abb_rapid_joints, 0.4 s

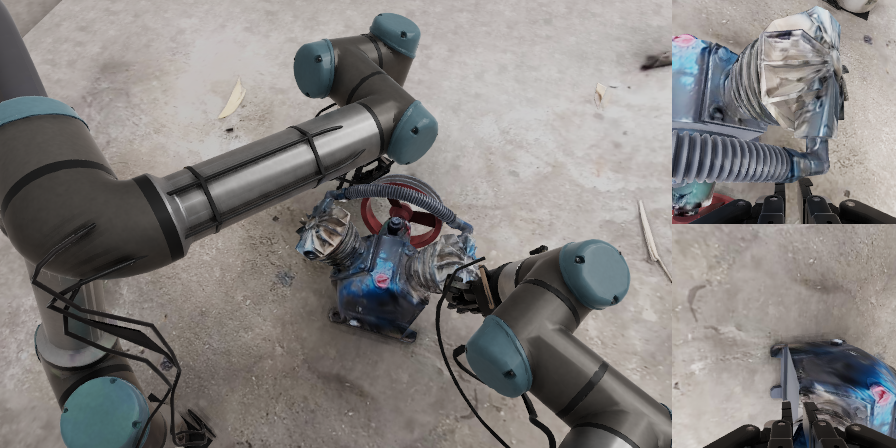R joints 78 -101 117 -108 -66 -27, 446 -101 235, 11 39 -91, -29 89 34, 13. L joints 69 -73 80 -80 -91 -40, 541 181 238, -28 9 -95, -31 93 18, 13. Camera 37 -134 1011, 46 31 -83, 55 -83 0
T_ROB_R: MoveAbsJ [77.9,-100.7,116.8,-107.7,-66.2,-27.3], vmax, fine, tool0;
T_ROB_R: g_MoveTo 13.0;
T_ROB_L: MoveAbsJ [69.3,-72.8,80.2,-80.2,-91.2,-39.9], vmax, fine, tool0;
T_ROB_L: g_MoveTo 13.4;

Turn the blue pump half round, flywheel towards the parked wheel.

T_ROB_R: MoveAbsJ [80.7,-102.5,118.1,-109.5,-67.0,-21.5], vmax, fine, tool0;
T_ROB_R: g_MoveTo 13.5;
T_ROB_L: MoveAbsJ [68.8,-73.7,80.5,-80.0,-90.6,-37.9], vmax, fine, tool0;
T_ROB_L: g_MoveTo 12.8;
